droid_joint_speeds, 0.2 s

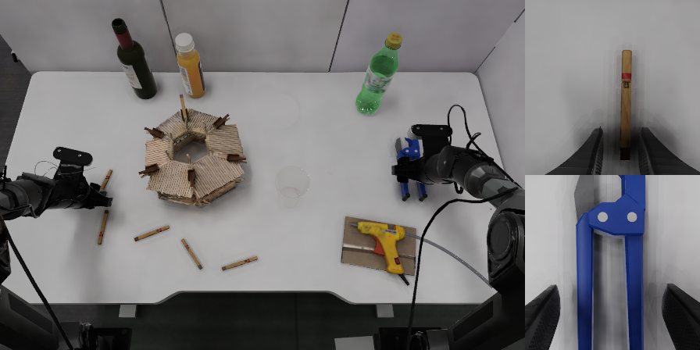R joints -8 108 -55 2 22 -9, 385 -357 42, 38 -1 -92, -1 -100 1, 70. L joints 20 103 -42 -50 17 79, 331 373 17, 37 -9 -92, -25 -97 0, 24. Camera -5 -8 859, 42 0 -91, 1 -100 0

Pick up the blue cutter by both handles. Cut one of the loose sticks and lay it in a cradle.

[-0.02, 0.15, -0.06, 0.14, -0.09, -0.17, 0.30, 0.01, -0.01, 0.01, -0.02, 0.00, 0.03, 0.76]
